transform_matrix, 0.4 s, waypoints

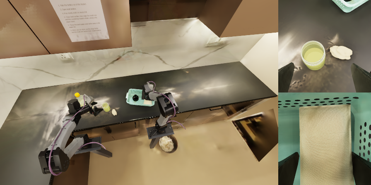R 326 -275 30, 54 -19 -82, -34 -94 0, 77. L 247 176 168, 53 -77 -35, -82 -57 2, 86. Camera -233 -82 971, 57 -10 -82, -18 -98 0
right matrix: 0.775 -0.337 0.535 0.326 -0.276 -0.941 -0.193 -0.275 0.569 0.002 -0.822 0.030; gripper: 0.077
left matrix: 0.221 -0.822 0.525 0.247 -0.279 -0.569 -0.773 0.176 0.935 0.024 -0.355 0.168; gripper: 0.086

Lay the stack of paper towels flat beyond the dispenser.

right matrix: 0.786 -0.313 0.534 0.326 -0.257 -0.950 -0.178 -0.272 0.563 0.002 -0.827 0.029; gripper: 0.076
left matrix: 0.219 -0.822 0.525 0.247 -0.280 -0.569 -0.774 0.176 0.935 0.023 -0.354 0.168; gripper: 0.087
